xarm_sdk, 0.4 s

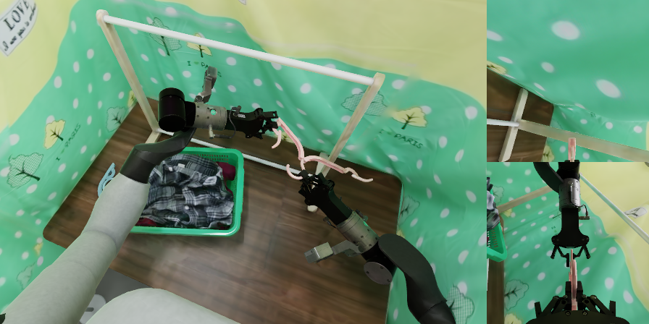R 443 -69 247, 50 85 18, 22 -33 92, 5. L 555 36 259, 40 -83 -40, 21 -34 92, 5. Camera 126 -18 844, 46 14 -88, 30 -96 0
right.set_servo_cartesian([443.2, -68.6, 247.3, 78.9, -20.6, 153.3])
right.set_gripper_position(63)
left.set_servo_cartesian([555.1, 35.9, 259.0, 113.3, 2.4, 26.7])
left.set_gripper_position(55)

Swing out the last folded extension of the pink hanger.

right.set_servo_cartesian([442.9, -68.6, 247.8, 78.8, -20.6, 153.3])
right.set_gripper_position(0)
left.set_servo_cartesian([561.6, 43.0, 261.9, 113.3, 2.3, 27.4])
left.set_gripper_position(0)
